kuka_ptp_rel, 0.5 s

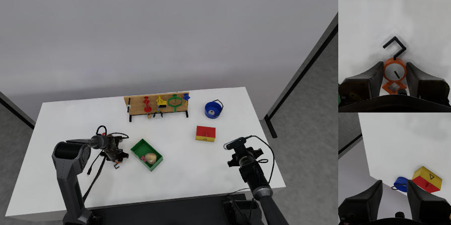R joints -9 55 -22 -28 28 -3, 223 -364 215, 59 -27 -76, -16 89 -44, 39. L joints -13 123 -57 3 28 -5, 319 239 13, 0 0 -100, 16 99 0, 34. Camera -89 -33 1042, 56 -3 -83, -8 -100 -2

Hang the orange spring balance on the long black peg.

R: GRIP(39.5)
L: PTP_REL {A1 0.07, A2 -6.66, A3 -0.67, A4 -0.79, A5 6.92, A6 0.78}
L: GRIP(25.4)
